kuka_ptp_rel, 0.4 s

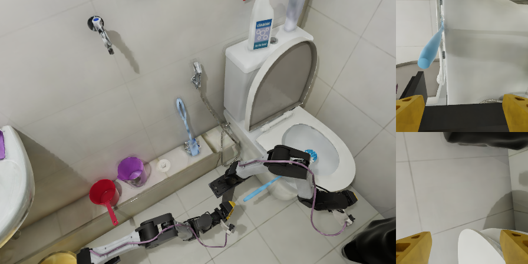R joints -145 122 57 36 -30 72, -370 -711 289, -34 -85 -42, 11 40 -91, 60. L joints -102 171 101 65 -12 86, -97 -296 169, 1 -99 -10, -6 10 -99, 69. Camera -320 -23 1368, 48 -26 -84, -53 -85 -5

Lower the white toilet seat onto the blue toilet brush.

R: PTP_REL {A1 0.09, A2 0.07, A3 0.04, A4 0.05, A5 0.10, A6 0.05}
R: GRIP(60.2)
L: PTP_REL {A1 -0.06, A2 -0.53, A3 -0.16, A4 0.79, A5 -0.05, A6 -0.08}
L: GRIP(69.7)
